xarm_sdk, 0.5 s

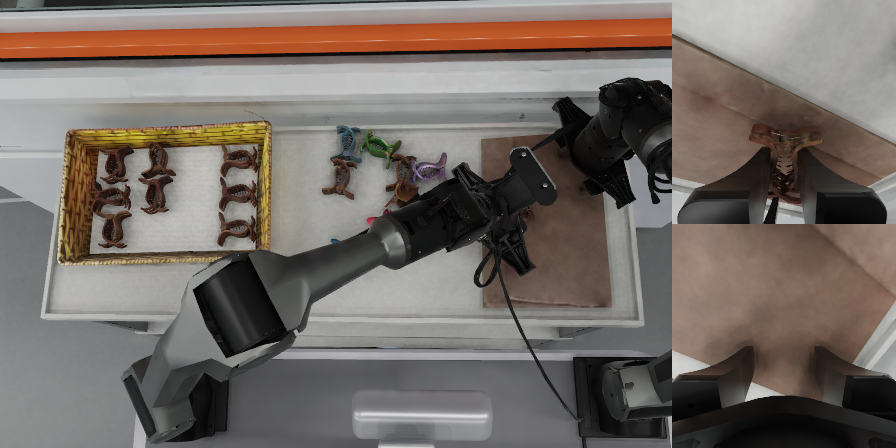R 311 -270 -60, 4 2 -100, 90 44 5, 51. L 233 -161 -36, 20 -42 -89, 89 46 -2, 19. Camera 3 0 846, 25 8 -96, -2 -100 -9
right.set_servo_cartesian([310.6, -269.6, -59.5, 177.4, 0.1, 116.2])
right.set_gripper_position(503)
left.set_servo_cartesian([232.5, -160.8, -35.9, -178.8, 27.6, 118.2])
left.set_gripper_position(188)

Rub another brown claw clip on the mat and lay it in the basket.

right.set_servo_cartesian([299.6, -272.4, -62.7, 179.8, -0.1, 117.3])
right.set_gripper_position(493)
left.set_servo_cartesian([259.5, -63.3, 36.2, -188.3, 23.2, 109.0])
left.set_gripper_position(0)
